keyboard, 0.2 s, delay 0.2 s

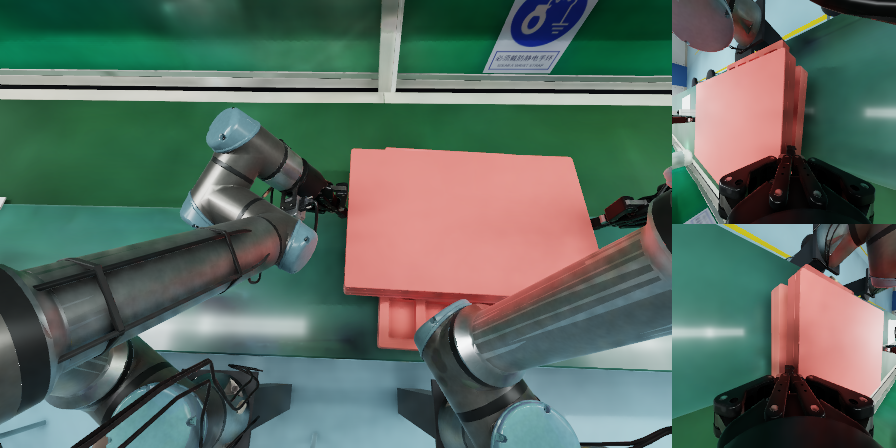R 536 639 296, -56 83 4, -83 -56 5, 0. L -3 638 333, 56 83 -3, -83 56 4, 0. Camera 754, -2 90 43, 100 3 0

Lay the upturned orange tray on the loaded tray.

L> d1 s1
